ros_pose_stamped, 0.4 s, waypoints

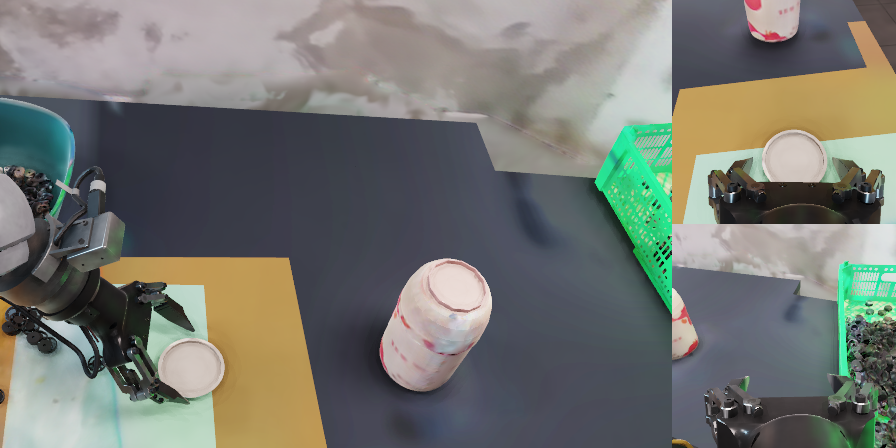R 289 -445 158, 74 32 -59, 36 -93 -4, 88. L 400 157 12, -5 -64 -76, -100 8 0, 88. Camera -12 204 780, 61 -24 -76, -13 -97 20
right_pose: {position: {x: 0.2891, y: -0.4448, z: 0.1578}, orientation: {x: -0.878, y: -0.156, z: -0.442, w: 0.102}}
right_gripper: {position: 0.0878}
left_pose: {position: {x: 0.3996, y: 0.1570, z: 0.0123}, orientation: {x: 0.637, y: -0.690, z: 0.233, w: 0.252}}
left_gripper: {position: 0.0878}

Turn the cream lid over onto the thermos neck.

left_pose: {position: {x: 0.3979, y: 0.1559, z: 0.0113}, orientation: {x: 0.638, y: -0.691, z: 0.231, w: 0.251}}
left_gripper: {position: 0.0471}
